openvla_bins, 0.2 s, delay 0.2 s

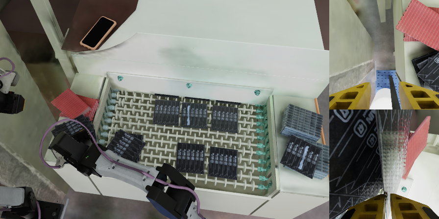R -284 95 1001, -27 -30 91, -33 -86 -38, 5. L -491 -18 940, 6 9 99, 99 13 -7, 29. Camera 1213, 0 -52 -86

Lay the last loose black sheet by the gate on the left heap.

133 133 125 126 131 127 66 128 128 128 128 128 128 80
